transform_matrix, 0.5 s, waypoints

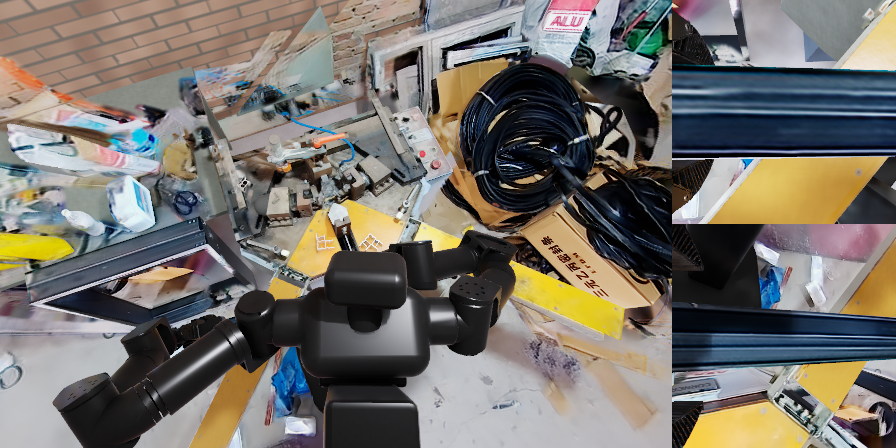R 109 16 108, -14 49 -86, 96 29 0, 105. L -20 463 43, 5 -19 -98, -96 -28 1, 68. Camera -26 49 1241, 31 1 -95, -1 -100 -1
right matrix: -0.247 0.958 -0.144 0.109 0.826 0.286 0.486 0.016 0.507 0.001 -0.862 0.108; gripper: 0.105
left matrix: 0.274 -0.960 0.050 -0.020 -0.941 -0.278 -0.194 0.463 0.200 0.006 -0.980 0.043; gripper: 0.068

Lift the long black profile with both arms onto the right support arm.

right matrix: -0.244 0.960 -0.140 0.110 0.830 0.281 0.483 0.016 0.502 0.002 -0.865 0.108
left matrix: 0.279 -0.959 0.056 -0.018 -0.939 -0.284 -0.193 0.460 0.201 0.002 -0.980 0.043; gripper: 0.028
